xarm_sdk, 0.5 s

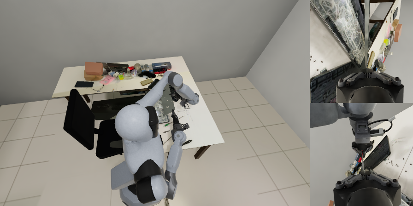R 333 361 190, 17 97 -19, 43 -25 -87, 2. L 377 588 147, -46 76 -46, -43 26 86, 2. Camera 6 -276 1192, 15 60 -79, 97 -24 0
right.set_servo_cartesian([332.8, 360.5, 190.2, -102.5, -27.3, -4.0])
right.set_gripper_position(20)
left.set_servo_cartesian([377.3, 587.7, 147.4, 117.9, 12.3, -142.4])
left.set_gripper_position(21)

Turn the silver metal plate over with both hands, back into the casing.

right.set_servo_cartesian([290.7, 370.5, 178.1, -106.0, -10.7, -1.7])
right.set_gripper_position(0)
left.set_servo_cartesian([319.5, 596.9, 123.2, 108.7, -2.0, -142.7])
left.set_gripper_position(0)
